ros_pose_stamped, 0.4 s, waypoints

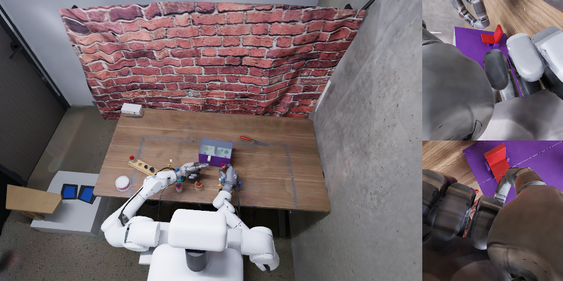R 527 -79 83, 62 43 -66, -57 82 0, 0, tips -50 -161 227, -51 -164 227, -28 -144 134, -8 -148 132, 10 -153 129. L 488 18 132, -10 -99 4, 49 -9 -87, 95, tips -80 113 217, -84 227 215, -32 146 134, -10 144 129, 6 152 117. Camera -191 -40 1440, 56 3 -83, 8 -100 2
right_pose: {position: {x: 0.5271, y: -0.0793, z: 0.0834}, orientation: {x: -0.273, y: 0.870, z: 0.122, w: 0.393}}
right_gripper: {position: 0.0000}
right_thumb: {thumb_x: -0.0504, thumb_y: -0.1606, thumb_z: 0.2269}
right_index: {index_x: -0.0506, index_y: -0.1636, index_z: 0.2270}
right_middle: {middle_x: -0.0284, middle_y: -0.1444, middle_z: 0.1338}
right_ring: {ring_x: -0.0081, ring_y: -0.1483, ring_z: 0.1322}
right_little: {little_x: 0.0103, little_y: -0.1532, little_z: 0.1294}
left_pose: {position: {x: 0.4885, y: 0.0179, z: 0.1320}, orientation: {x: 0.212, y: 0.659, z: -0.706, w: 0.149}}
left_gripper: {position: 0.0950}
left_thumb: {thumb_x: -0.0801, thumb_y: 0.1133, thumb_z: 0.2172}
left_index: {index_x: -0.0845, index_y: 0.2274, index_z: 0.2150}
left_middle: {middle_x: -0.0324, middle_y: 0.1457, middle_z: 0.1344}
left_ring: {ring_x: -0.0102, ring_y: 0.1439, ring_z: 0.1292}
left_little: {little_x: 0.0059, little_y: 0.1516, little_z: 0.1171}

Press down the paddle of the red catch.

right_pose: {position: {x: 0.5325, y: -0.0824, z: 0.0628}, orientation: {x: -0.273, y: 0.870, z: 0.122, w: 0.392}}
right_thumb: {thumb_x: -0.0505, thumb_y: -0.1605, thumb_z: 0.2269}
left_pose: {position: {x: 0.4973, y: 0.0139, z: 0.1323}, orientation: {x: 0.213, y: 0.659, z: -0.706, w: 0.149}}
